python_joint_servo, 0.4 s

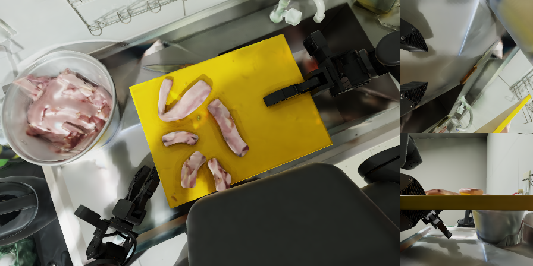R joints 18 -61 -11 -103 -106 79 45, 248 -194 212, 3 100 0, 2 0 -100, 8. L joints 62 21 19 -133 52 24 -37, 213 174 68, 65 -70 -30, -34 -62 70, 46. Camera 159 34 780, 14 -6 -99, -39 -92 0
right.servo_j([0.310, -1.059, -0.191, -1.791, -1.853, 1.376, 0.787])
right.gripper.move(0.008)
left.servo_j([1.074, 0.372, 0.335, -2.323, 0.902, 0.412, -0.639])
left.gripper.move(0.046)

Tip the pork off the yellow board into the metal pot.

right.servo_j([0.183, -0.944, 0.049, -1.909, -2.045, 1.166, 0.459])
right.gripper.move(0.000)
left.gripper.move(0.044)
